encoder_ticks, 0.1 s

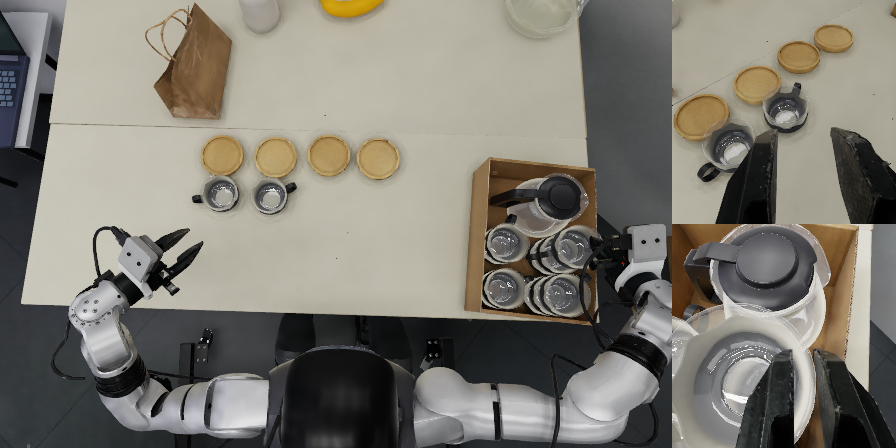R joints -56 -105 78 39 90 16 54, 258 -437 162, 70 10 -70, 14 -99 -1, 8. L joints 7 60 57 -25 -38 58 -71, 232 251 213, 69 -58 -43, -64 -77 1, 26. Camera 142 1 896, 18 2 -98, 3 -100 -1
1414,852,2934,2494,3067,2229,2663,8,2127,2730,2693,1767,1614,2707,1238,26

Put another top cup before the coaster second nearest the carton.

1367,791,2889,2325,3052,2307,2576,1,2127,2730,2693,1767,1614,2707,1238,27
